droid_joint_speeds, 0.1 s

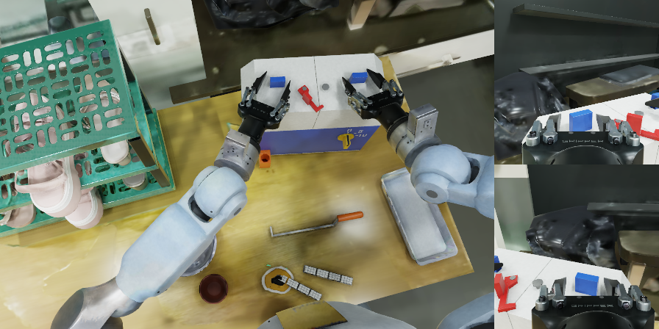R joints -107 -16 50 129 96 12 39, 534 -271 330, 90 10 -41, 11 -99 0, 56. L joints 25 -61 25 -110 -50 25 -23, 570 -101 333, 77 -60 -21, -62 -79 0, 53. Camera 170 71 1178, 26 -7 -96, -26 -97 0

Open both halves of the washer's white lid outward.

[0.00, 0.00, 0.00, 0.00, 0.00, 0.00, 0.01, 0.74, 0.00, 0.02, 0.00, -0.01, -0.01, -0.01, 0.01, 0.74]
